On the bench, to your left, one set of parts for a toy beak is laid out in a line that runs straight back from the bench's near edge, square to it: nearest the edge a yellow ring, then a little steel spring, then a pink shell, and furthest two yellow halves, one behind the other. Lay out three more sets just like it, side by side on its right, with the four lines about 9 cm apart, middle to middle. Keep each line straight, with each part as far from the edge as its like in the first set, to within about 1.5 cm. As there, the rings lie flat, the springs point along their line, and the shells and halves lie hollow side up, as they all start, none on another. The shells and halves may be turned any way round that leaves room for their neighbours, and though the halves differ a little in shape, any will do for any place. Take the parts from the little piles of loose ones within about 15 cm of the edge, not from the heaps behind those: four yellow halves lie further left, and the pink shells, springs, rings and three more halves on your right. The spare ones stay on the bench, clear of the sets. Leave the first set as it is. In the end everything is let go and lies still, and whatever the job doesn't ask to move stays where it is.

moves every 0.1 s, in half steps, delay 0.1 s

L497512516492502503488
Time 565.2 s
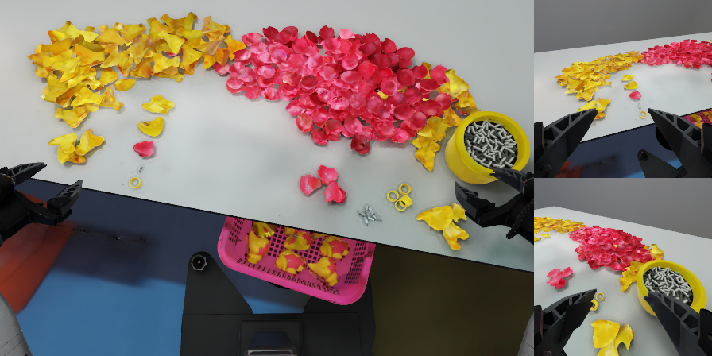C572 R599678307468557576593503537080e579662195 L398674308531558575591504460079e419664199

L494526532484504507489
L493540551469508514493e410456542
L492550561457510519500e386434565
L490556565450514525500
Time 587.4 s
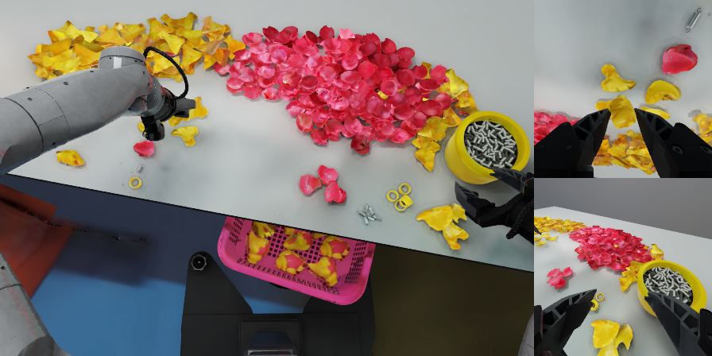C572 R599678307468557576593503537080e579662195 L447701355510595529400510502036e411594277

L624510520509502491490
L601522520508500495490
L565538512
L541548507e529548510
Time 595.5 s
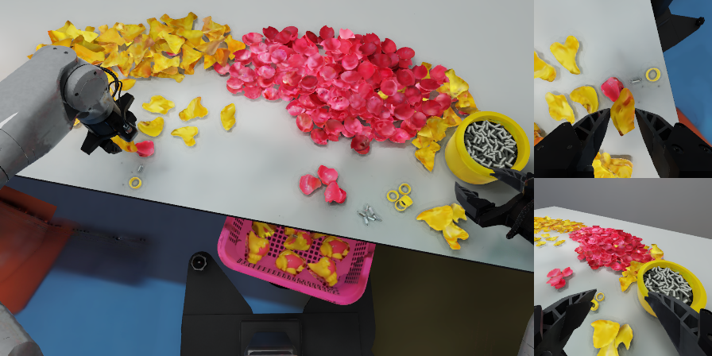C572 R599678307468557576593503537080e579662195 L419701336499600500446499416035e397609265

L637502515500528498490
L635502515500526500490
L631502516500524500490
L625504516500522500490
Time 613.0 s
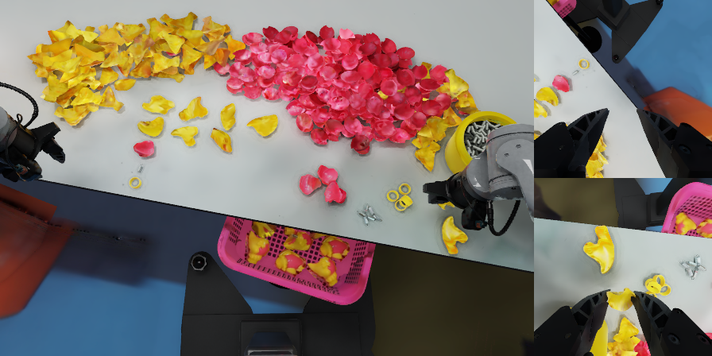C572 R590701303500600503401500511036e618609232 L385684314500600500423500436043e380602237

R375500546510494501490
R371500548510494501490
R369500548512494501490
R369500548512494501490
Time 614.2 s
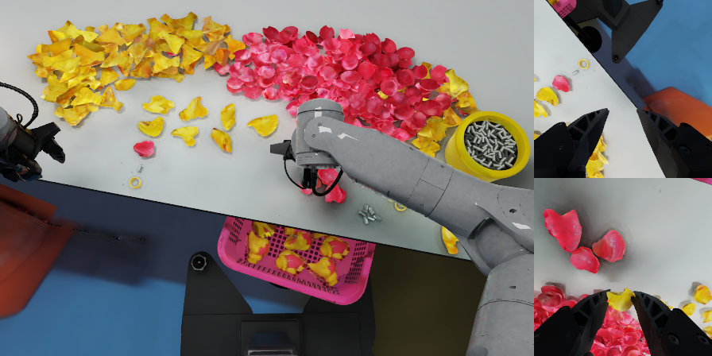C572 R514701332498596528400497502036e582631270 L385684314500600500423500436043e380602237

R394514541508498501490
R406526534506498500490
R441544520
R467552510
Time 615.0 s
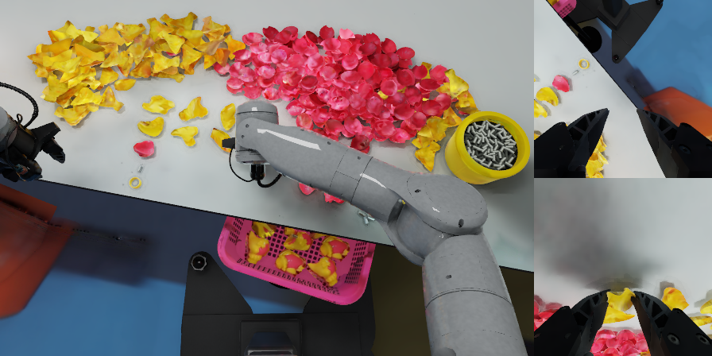C572 R492712340497595532400496500037e559636277 L385684314500600500423500436043e380602237

R498502498500500500506
hold
hold
hold
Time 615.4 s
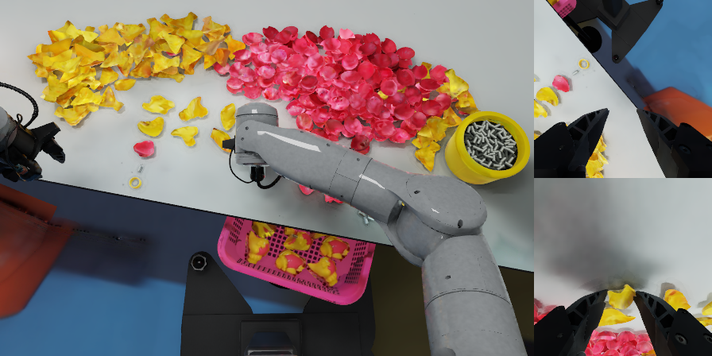C572 R491713340497594533400496501044e559636276 L385684314500600500423500436043e380602237

R502486498
R502472496
R505454492500500500508
R511446487500502500508
R527452478500502500505
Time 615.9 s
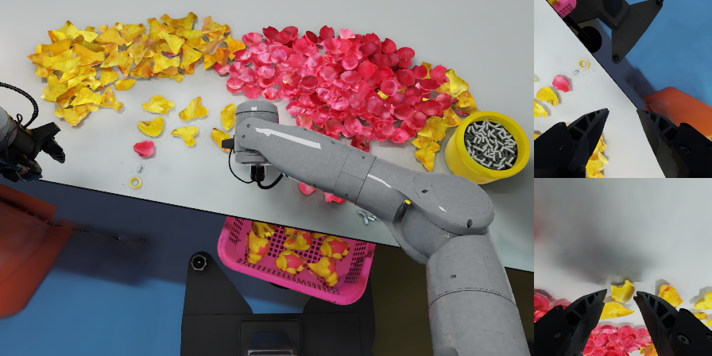C572 R492707338497595532400497501049e562635277 L385684314500600500423500436043e380602237

R540460469498502500500
R557476458496504500500
R567484452496506500500e573476485
R584496437494508498500e585472477
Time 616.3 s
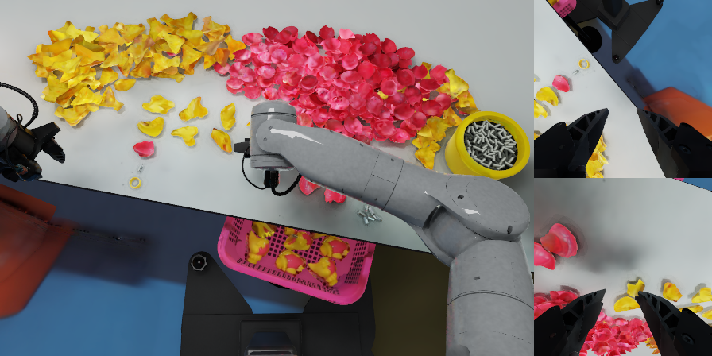C572 R501701330498596529400497503051e572633274 L385684314500600500423500436043e380602237

R596496434494506496500
R598500432492508497500
R594504430492508497500
R580504439494506498500
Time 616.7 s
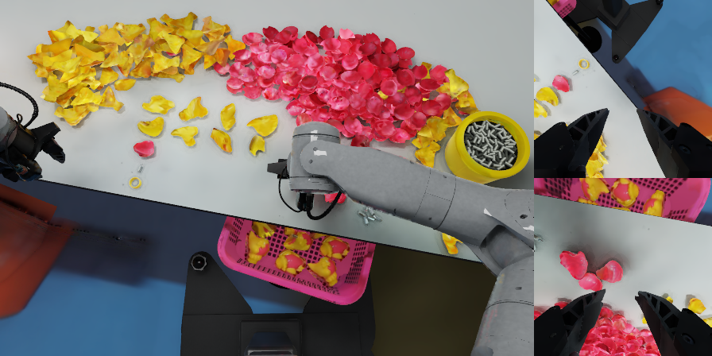C572 R519700317501597524400499508051e589628268 L385684314500600500423500436043e380602237

R571502447494504498500e560466462
R554502461e546464473
R544498473498502498500
R523498485
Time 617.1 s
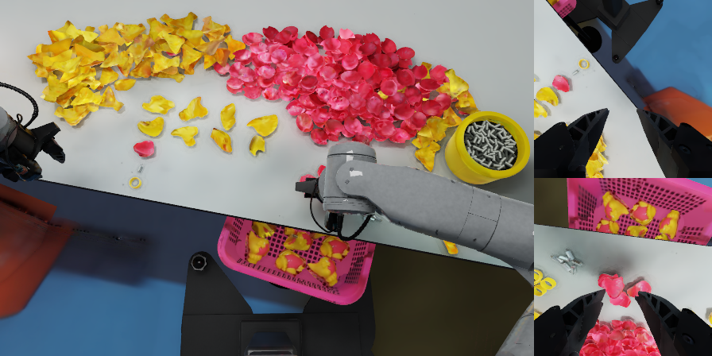C572 R531701308502598521401500510051e599624260 L385684314500600500423500436043e380602237

R508498495
hold
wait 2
R502510502502500500505
R506522504502500500505
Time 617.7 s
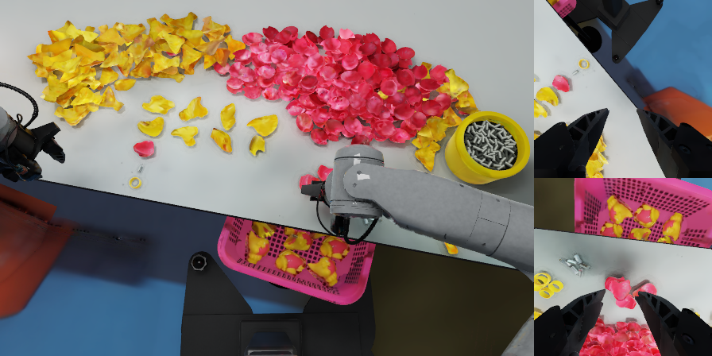C572 R534701306502598521401500511052e601623259 L385684314500600500423500436043e380602237

R508532503
R506534504
R502528502
R500522500
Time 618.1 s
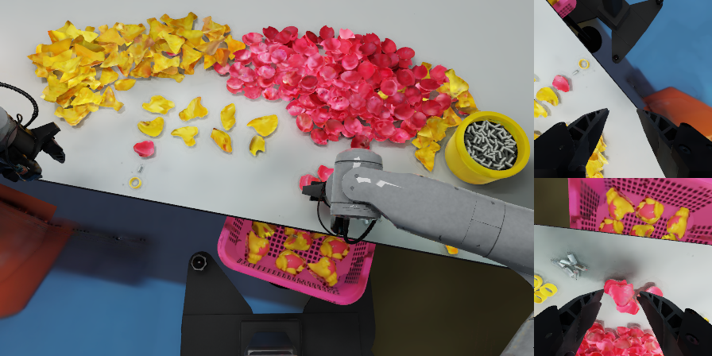C572 R535706307502598521401500511056e601624258 L385684314500600500423500436043e380602237

R500512500498500500460e496494506
R500506500498500500460e498492506
R502498504502500500460
R500500502500500500461
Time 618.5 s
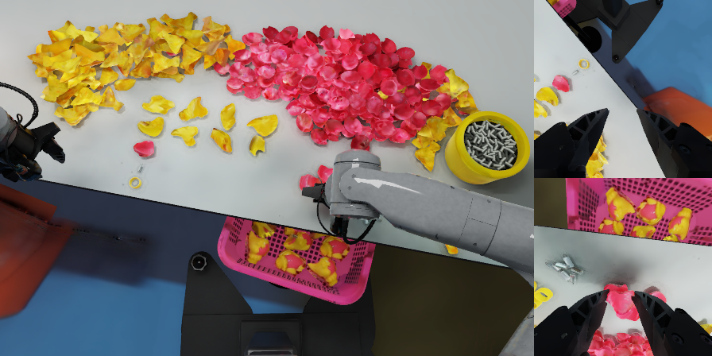C572 R535709307502598520401500511040e601624259 L385684314500600500423500436043e380602237

R500500500500500500461
R500500502500500500461
R500484500
R500468500
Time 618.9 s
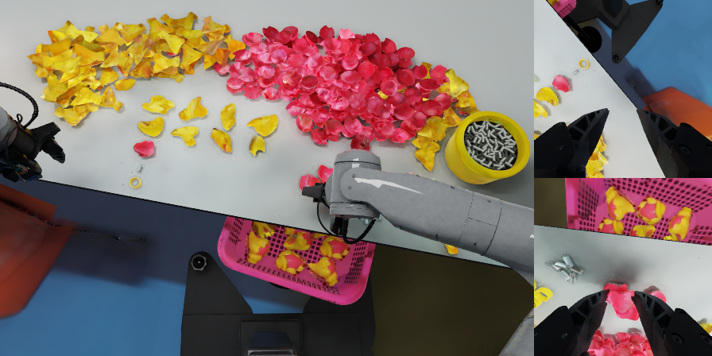C572 R535708307502598520401500511040e601623259 L385684314500600500423500436043e380602237

R500452504
R500444504
R498464504
R498486504
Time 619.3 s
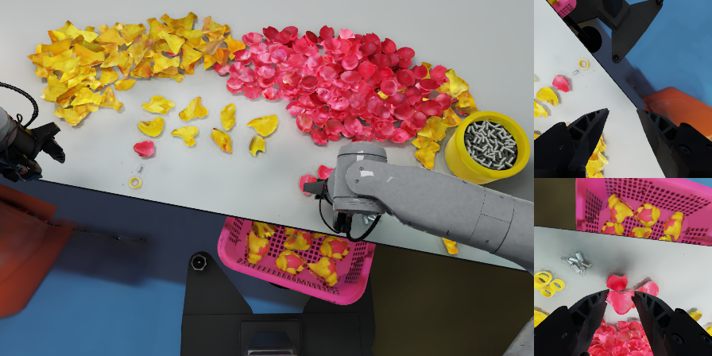C572 R535701307502598520401500511040e602621259 L385684314500600500423500436043e380602237

hold
hold
R480500507
R459500513502496500490
R431500520504492502490
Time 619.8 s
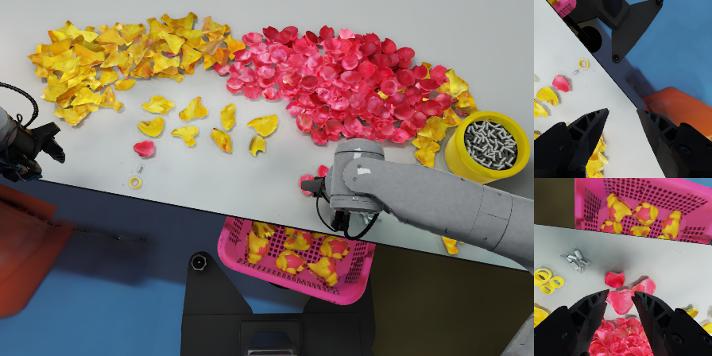C572 R532699308502598520401500511040e600621261 L385684314500600500423500436043e380602237

R419500523504490502490
R399502526504486502490
R386502529504484502490e414502562
R376502532504480502490e404496560
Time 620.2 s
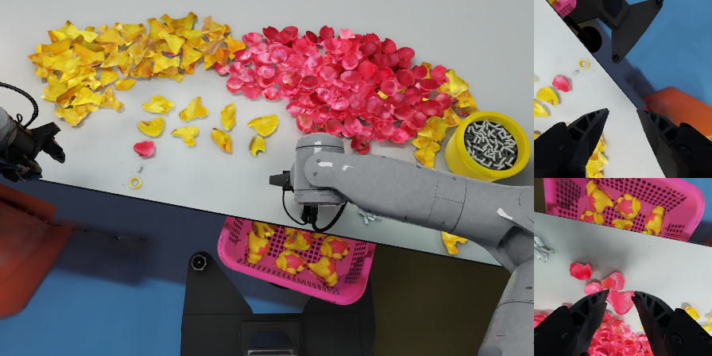C572 R515700313499597523400499503040e588624270 L385684314500600500423500436043e380602237

R372500538506478502490
R370502536506478504490
R370504532506478504490
R372504532506478504490
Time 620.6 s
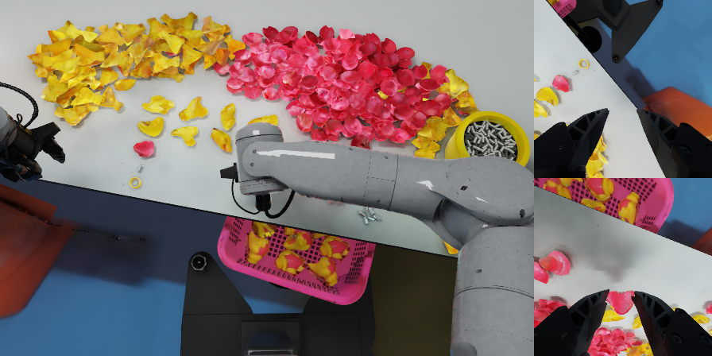C572 R489700320494596526401497487040e567625280 L385684314500600500423500436043e380602237

R370502534506480504490
R374504534504482504490
R376504532504482504490
R394514529504486502490
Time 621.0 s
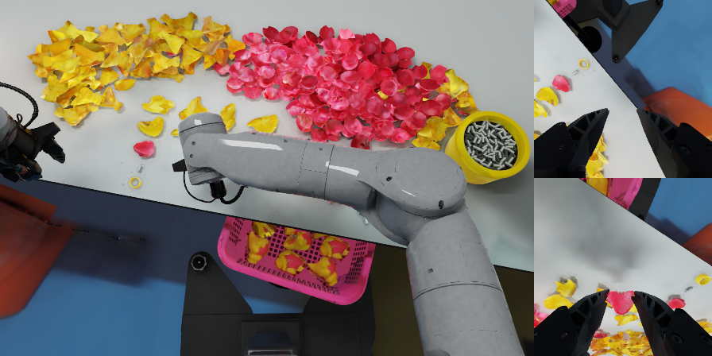C572 R463701327487595528404495473040e546625282 L385684314500600500423500436043e380602237

R407522524502490502490
R441538516
R464548508
R488546501
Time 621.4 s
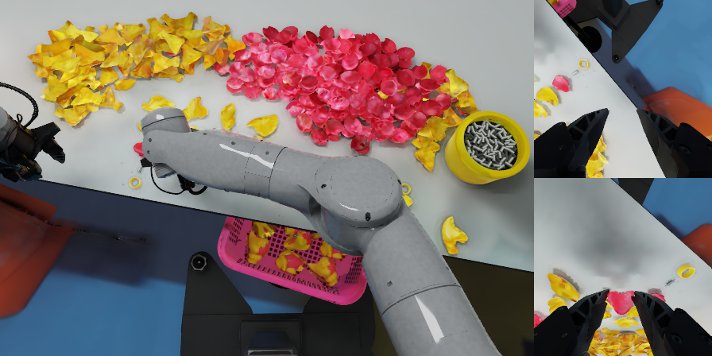C572 R447706331483594529406494467040e528625279 L385684314500600500423500436043e380602237

R496536496
R500520498500500500514
R500508498500500500508
R498502498500500500506
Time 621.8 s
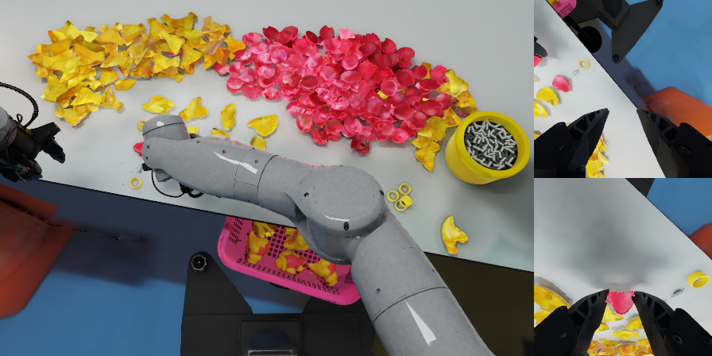C572 R446711332484594529406494467045e523627277 L385684314500600500423500436043e380602237

hold
hold
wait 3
R502484498
R504468494
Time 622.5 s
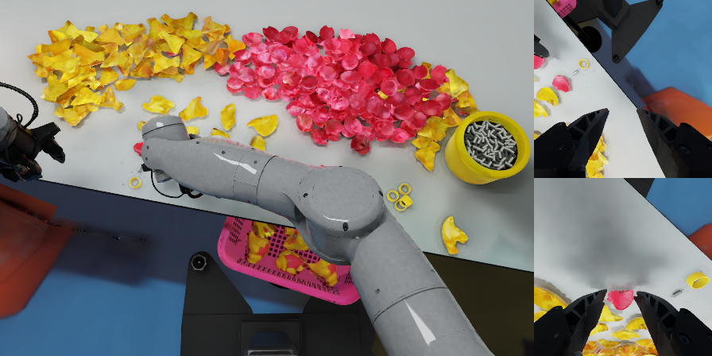C572 R446711331484594529406494467048e524627277 L385684314500600500423500436043e380602237

R518452493500500500512
R533444488498500500512
R565456484496502498507
R589468482494504496500
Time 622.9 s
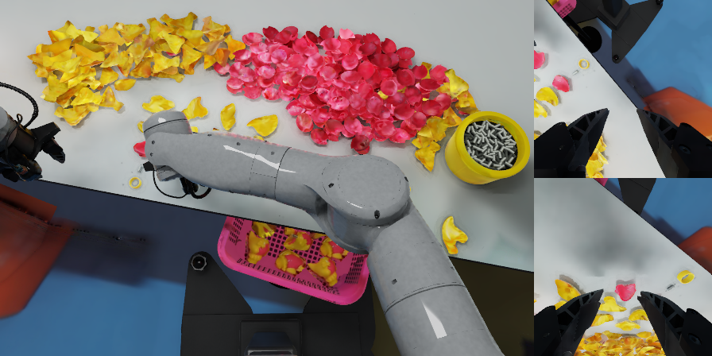C572 R451703328485595527406494467059e533625280 L385684314500600500423500436043e380602237

R613486477492504495500
R621492474490504495500e614510499
R629500474488506495500e614508491
R626502470486506495500
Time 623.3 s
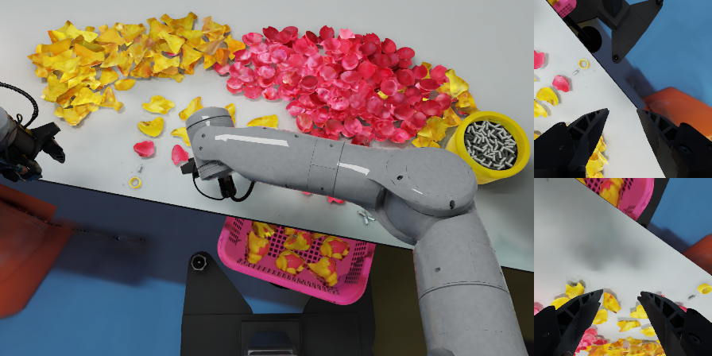C572 R471700324489597523405497470059e551625283 L385684314500600500423500436043e380602237

R630502472488506493500
R630500472488506493500
R630498472488506493500
R631498474488506495500
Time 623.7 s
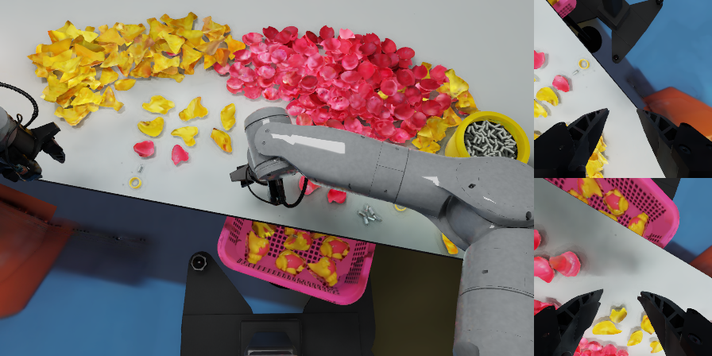C572 R499702316494599512403498475059e574624278 L385684314500600500423500436043e380602237

R627500474488506495500
R625502474488506495500
R607500477492504495500
R593500480494504496500
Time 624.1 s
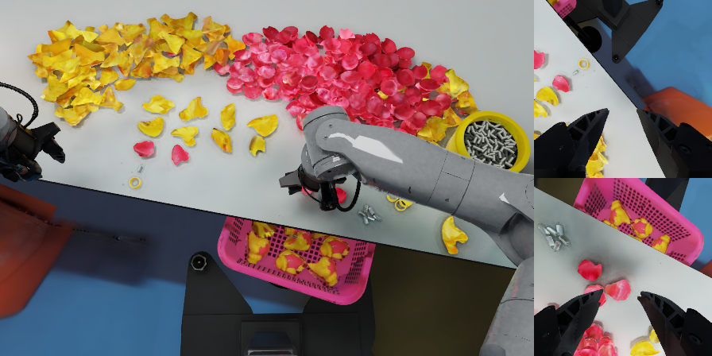C572 R524702311499600503402499479059e591620270 L385684314500600500423500436043e380602237

R567498484
R555500488496502498500e533476478
R528500492e515480491
R512496501
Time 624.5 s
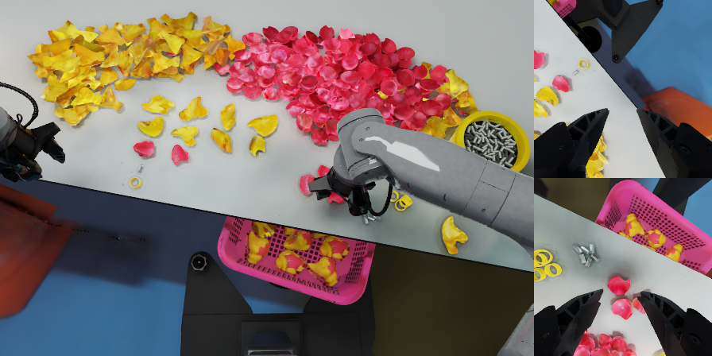C572 R536702308499600500402499480059e599617264 L385684314500600500423500436043e380602237

hold
hold
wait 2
R500510500
R498522500
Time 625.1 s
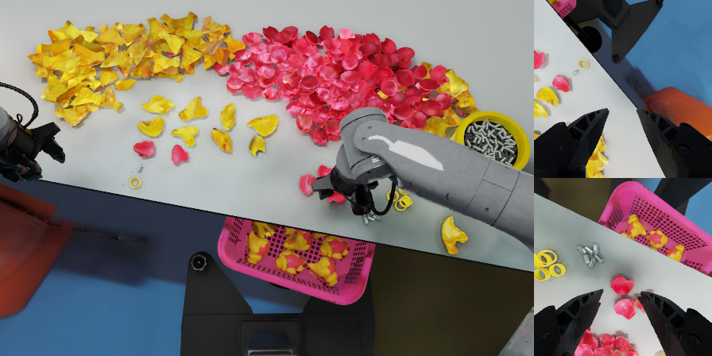C572 R537702308500600500402500480059e600616264 L385684314500600500423500436043e380602237

R500534498
R498540498
R500538498
R500534496
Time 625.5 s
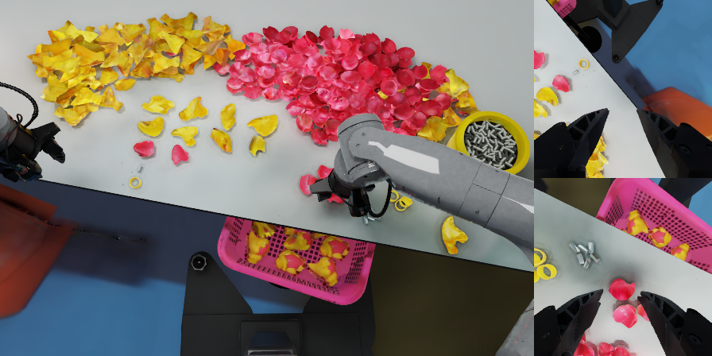C572 R537708308500600500402500480059e598618264 L385684314500600500423500436043e380602237

R500526498
R500520498
R500510498500500500460
R500504498500500500460
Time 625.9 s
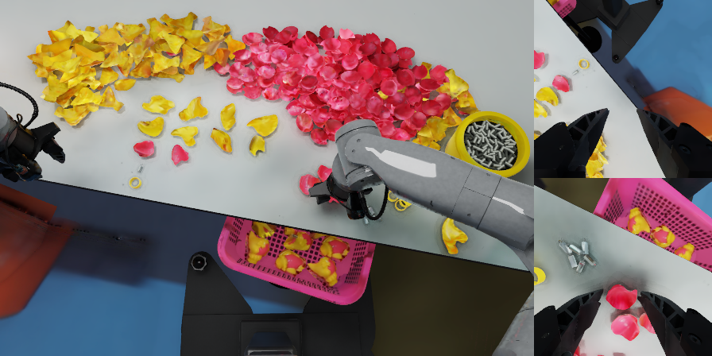C572 R537713308500600500402500480052e598620264 L385684314500600500423500436043e380602237

R498502500500502500460
R500502500500502500460
R500502500500500500460
R500500500500500500460
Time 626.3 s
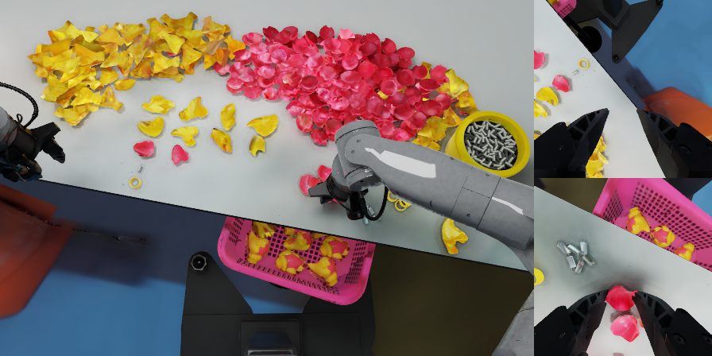C572 R537713308500600500402500480042e598620264 L385684314500600500423500436043e380602237

R500490500
R500478500
R500460502
R500450506
R501448508
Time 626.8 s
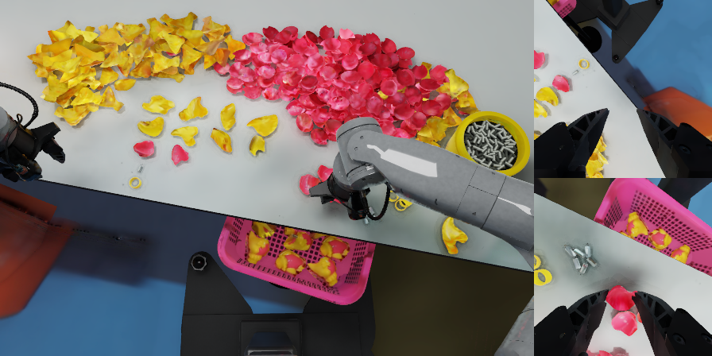C572 R537708307500600499402500481042e598619264 L385684314500600500423500436043e380602237

R500450506
R498470506e504474504
R498488506e500484504
R502496502
